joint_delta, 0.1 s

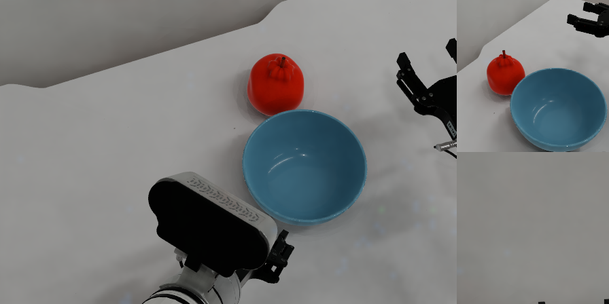R joints 23 120 -8 8 -64 -73 4, 471 -311 119, 100 -5 -2, -5 -100 -3, 62. L joints -34 -101 145 101 -18 -42 -31, 340 -32 131, 44 -54 -72, -79 -61 -2, 43. Camera 134 84 801, 41 -16 -90, -37 -93 0

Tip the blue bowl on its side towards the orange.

L459489503484465480503499
